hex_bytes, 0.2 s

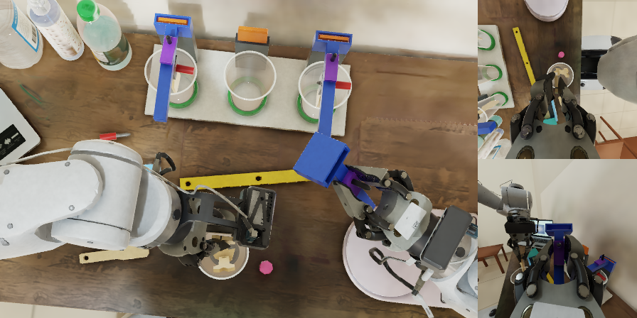R 127 711 96, -79 -35 51, 54 0 84, 19. L -23 819 26, 49 86 -14, -14 -9 -99, 5. Camera 1007, 0 99 16, 100 0 0

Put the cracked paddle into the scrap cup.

800800800800800800FFF7B07EF898800800800FFF
